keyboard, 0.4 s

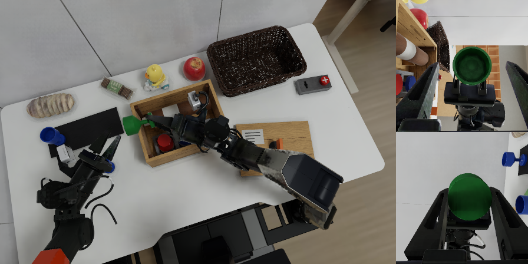R -120 639 214, -96 -2 28, 0 100 5, 40. L -216 641 174, 46 1 89, 1 -100 1, 68. Camera 855, 0 96 27, 100 0 0

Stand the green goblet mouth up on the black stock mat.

R> s1 x40 L> r1 x1
